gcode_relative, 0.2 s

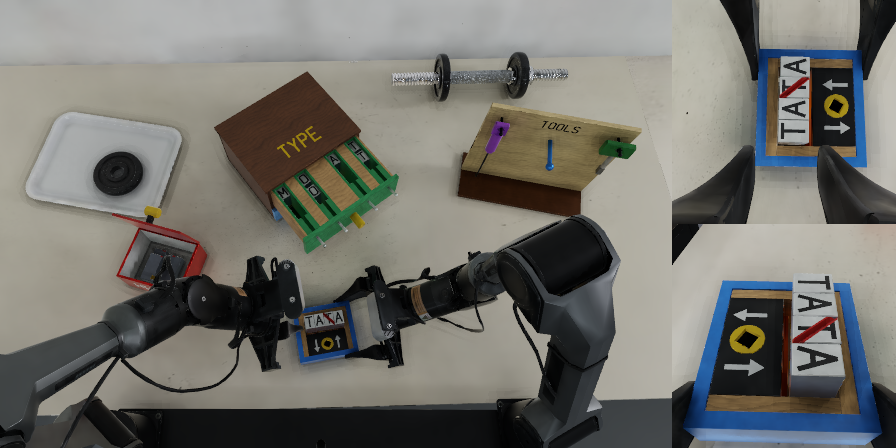R 161 -34 20, -14 81 -57, 99 17 0, 88. L 168 56 90, 9 -50 -86, -99 -16 -1, 35. Camera -1 -4 865, 38 -2 -92, -3 -100 1

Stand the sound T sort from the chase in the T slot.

T1 G91 G1 X0.0 Y0.0 Z0.0 A0.0 B0.0 C0.0 S76.0
T2 G91 G1 X-0.8 Y0.0 Z-1.4 A0.1 B0.0 C-0.2 S36.6
